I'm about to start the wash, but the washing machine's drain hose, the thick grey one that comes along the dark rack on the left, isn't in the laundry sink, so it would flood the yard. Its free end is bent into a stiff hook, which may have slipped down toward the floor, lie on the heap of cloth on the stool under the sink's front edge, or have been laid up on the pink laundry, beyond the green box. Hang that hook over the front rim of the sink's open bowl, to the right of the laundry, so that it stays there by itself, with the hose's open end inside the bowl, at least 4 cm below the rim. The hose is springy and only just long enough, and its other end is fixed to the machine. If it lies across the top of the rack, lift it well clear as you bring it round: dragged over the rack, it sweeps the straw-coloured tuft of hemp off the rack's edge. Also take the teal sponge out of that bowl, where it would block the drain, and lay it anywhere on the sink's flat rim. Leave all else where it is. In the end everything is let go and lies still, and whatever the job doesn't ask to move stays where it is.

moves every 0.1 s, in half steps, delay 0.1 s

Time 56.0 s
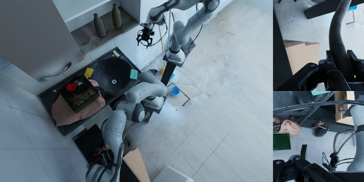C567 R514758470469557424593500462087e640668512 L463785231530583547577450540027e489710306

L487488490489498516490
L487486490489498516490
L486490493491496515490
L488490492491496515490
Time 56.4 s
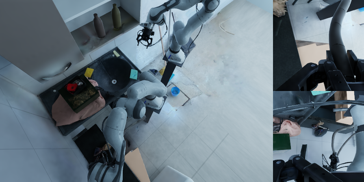C567 R514759470469557424593500462087e640668512 L460783229520589542581461543027e490702310

L487490501493494514490
L487488506494490511490
L488490512495486509490
L488492516496484506490
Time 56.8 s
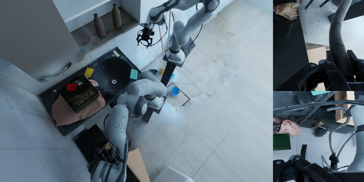C567 R514759470469557424593500462087e640668512 L457783231510591540582470549027e491696313

L489494525500484504490
L492492526502482504490
L494492520501484502490
L496492515499486503490
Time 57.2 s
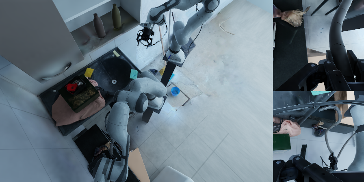C567 R514759470469557424593500462087e640668512 L454783236502591542577472558027e492691316

L498494510498490501490
L498494505498492501490
L503492501
L502492499
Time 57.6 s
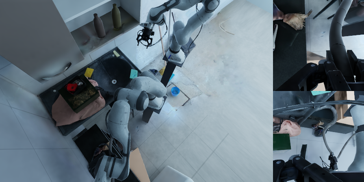C567 R514759470469557424593500462087e640668512 L454783238500591542574472561027e493689318

L503492497
L501492497
L501492497
L501494497
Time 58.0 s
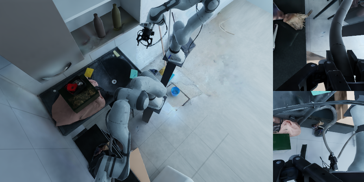C567 R514759470469557424593500462087e640668512 L454782238500591542574472561027e493689319

hold
hold
hold
L500504504502500499490
L499512512504500500490
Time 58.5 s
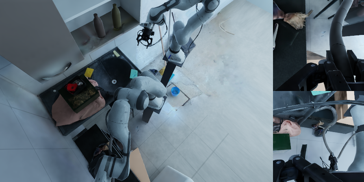C567 R514759470469557424593500462087e640668512 L454782238500591541574472562027e493689319

L497530528509498500490
L496546537513498499490
L497560547514498498490
L496566550516498497490
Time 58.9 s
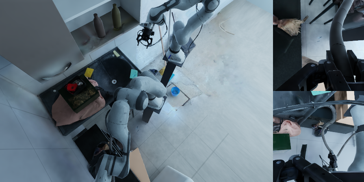C567 R514759470469557424593500462087e640668512 L453789245500587549573467560027e492690319

L496566552517496499490
L496566550517496499490
L497566549517496499490
L497568549517496499490
